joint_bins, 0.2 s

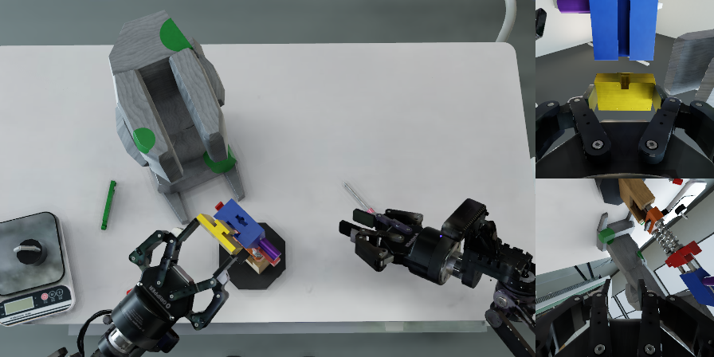R joints 52 -58 -1 105 -79 -5 14, 340 -114 249, 43 79 -44, -60 62 52, 37. L joints 11 43 -45 -126 -27 -32 -11, 280 94 390, 71 -66 26, 68 73 -1, 66. Camera 141 18 1183, 28 1 -96, 2 -100 0

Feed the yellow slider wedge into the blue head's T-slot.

137 139 119 112 115 151 107 106 130 126 125 128 127 130 131 72
